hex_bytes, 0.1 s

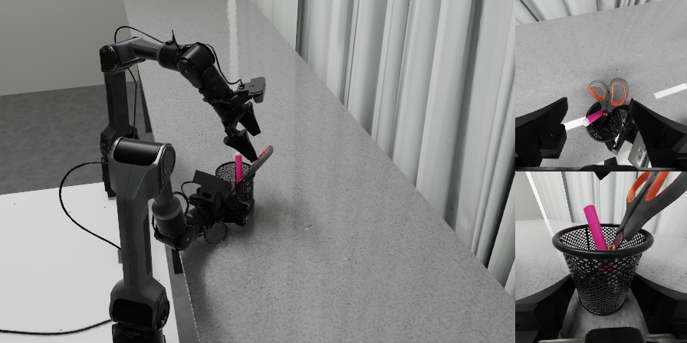R -58 776 1073, 49 22 84, 86 2 -51, 83. L -14 632 1092, 52 85 -6, -9 -1 -100, 99. Camera 808, 0 55 84, 100 0 0

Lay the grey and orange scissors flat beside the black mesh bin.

8097FD80580080080093F80480C80F7FD7FB7F7001
